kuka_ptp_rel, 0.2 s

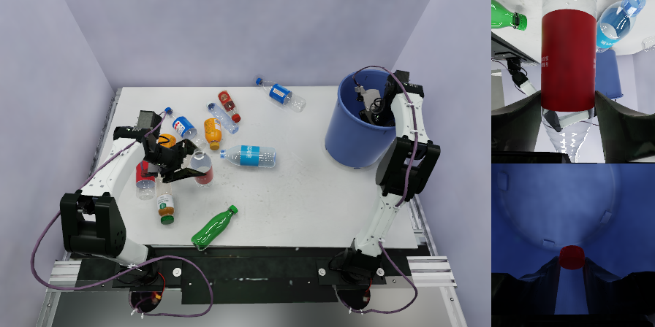R joints -15 122 113 -67 -7 -38, 425 -428 114, 26 5 -96, 38 -92 6, 29. L joints -7 85 67 -60 39 -98, 280 146 177, 11 -63 -77, 99 2 12, 62. Camera -174 15 951, 51 0 -86, -1 -100 0

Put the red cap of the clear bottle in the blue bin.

R: PTP_REL {A1 0.01, A2 2.42, A3 -1.88, A4 1.56, A5 0.58, A6 -3.62}
R: GRIP(0.0)
L: PTP_REL {A1 -0.09, A2 0.49, A3 -2.65, A4 3.04, A5 -0.06, A6 -0.16}
L: GRIP(22.3)
